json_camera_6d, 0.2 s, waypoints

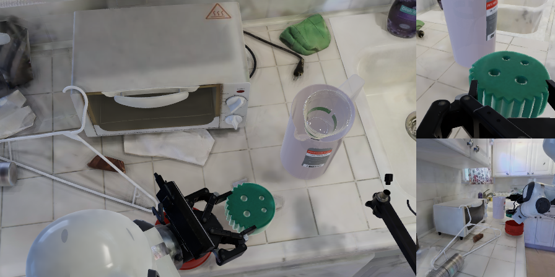R 65 143 1013, 78 -29 55, 54 76 -37, 78. Camera 1076, 0 -46 -89
{"arm": {"position": [0.065, 0.143, 1.013], "rotation": [0.314, -0.582, -0.750, 0.537, 0.760, -0.365], "gripper": 0.078}}

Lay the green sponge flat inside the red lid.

{"arm": {"position": [0.028, 0.146, 0.984], "rotation": [0.301, -0.604, -0.738, 0.547, 0.743, -0.386], "gripper": 0.060}}
